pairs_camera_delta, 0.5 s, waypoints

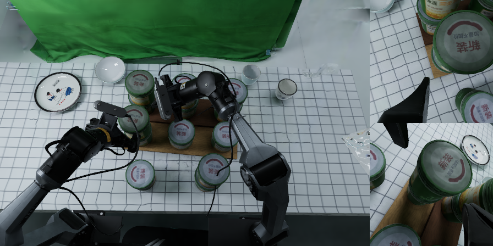R -91 -57 797, -73 21 64, -31 -95 -3, 0. L -191 29 759, 15 -7 99, 93 34 -12, 98. Camera 938, 2 -38 -93

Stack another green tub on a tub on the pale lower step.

R: position x=+10 y=+23 z=+2 rotation rx=-5.4 ry=+4.3 rz=+1.1 grip=+54 | L: position x=+1 y=+25 z=+3 rotation rx=+0.3 ry=-2.3 rz=+2.1 grip=-56
